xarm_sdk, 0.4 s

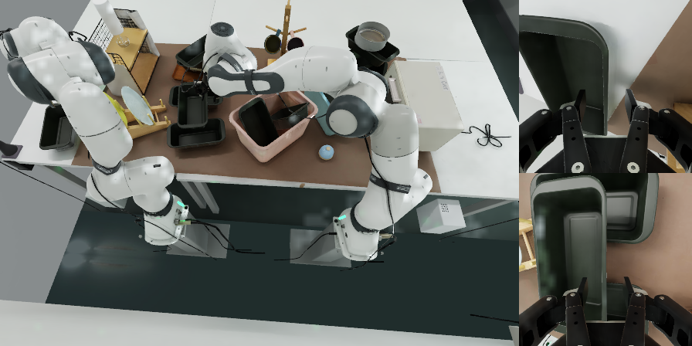R 420 254 155, 7 33 -94, 18 -93 -31, 46. L 380 885 89, -41 16 -90, 28 -91 -29, 49. Camera -272 -10 951, 41 3 -91, 8 -100 1
right.set_servo_cartesian([420.3, 253.8, 155.0, -161.8, -6.8, 8.5])
right.set_gripper_position(447)
left.set_servo_cartesian([380.3, 885.1, 88.8, -161.9, 19.1, 23.0])
left.set_gripper_position(478)

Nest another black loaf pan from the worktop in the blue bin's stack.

right.set_servo_cartesian([423.2, 258.6, 151.1, -162.9, -9.5, 8.0])
right.set_gripper_position(449)
left.set_servo_cartesian([380.2, 885.1, 88.7, -161.9, 19.1, 23.1])
